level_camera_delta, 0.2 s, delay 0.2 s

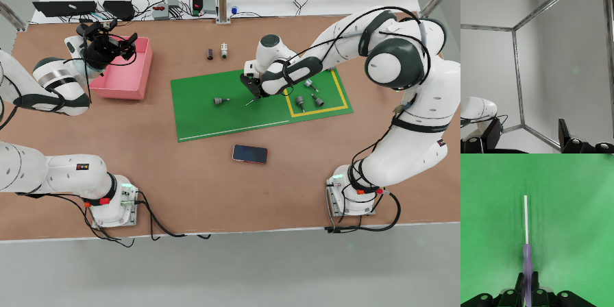R 159 990 636, 2 100 -1, -61 2 79, 11. L -313 531 567, 82 -54 17, -53 -84 -12, 64. Camera 1018, 1 95 31, 100 -1 0

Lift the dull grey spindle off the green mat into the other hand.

R495509509501499502489 L500500500500500500499
